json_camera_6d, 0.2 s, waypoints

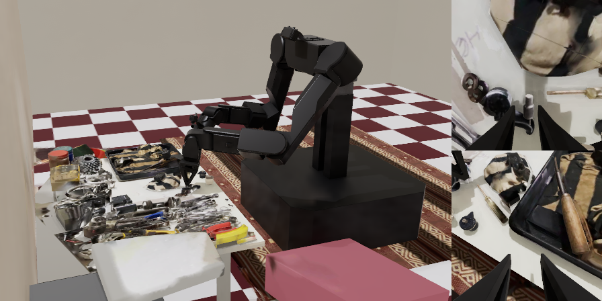R -130 -11 2140, -45 85 -28, -77 -21 60, 34. L -141 114 1933, -14 92 36, 7 -35 93, 26. Camera 803, 0 -94 -34
{"right": {"position": [-0.130, -0.011, 2.140], "rotation": [-0.450, -0.482, -0.751, -0.771, -0.214, 0.600], "gripper": 0.034}, "left": {"position": [-0.141, 0.114, 1.933], "rotation": [-0.988, -0.156, 0.015, 0.070, -0.349, 0.935], "gripper": 0.026}}

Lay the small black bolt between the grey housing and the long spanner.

{"right": {"position": [-0.130, -0.011, 2.140], "rotation": [-0.450, -0.482, -0.752, -0.771, -0.215, 0.599], "gripper": 0.034}, "left": {"position": [-0.142, 0.116, 1.937], "rotation": [-0.988, -0.155, 0.019, 0.073, -0.347, 0.935], "gripper": 0.025}}
